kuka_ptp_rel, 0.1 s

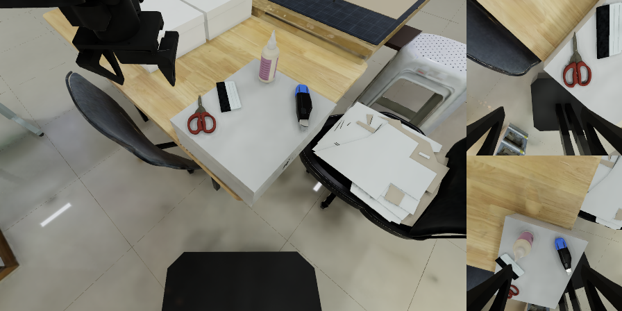R joints -104 17 100 -73 -116 -81 71, 667 -122 298, 12 -5 -99, -43 -90 -1, 75. L joints 98 -40 -96 121 111 78 -66, 506 174 237, 13 0 -99, -4 -100 0, 86. Torso joints 100. Base. Camera 218 26 474, 50 0 -87, 0 -100 -1

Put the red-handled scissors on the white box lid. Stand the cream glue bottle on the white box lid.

END
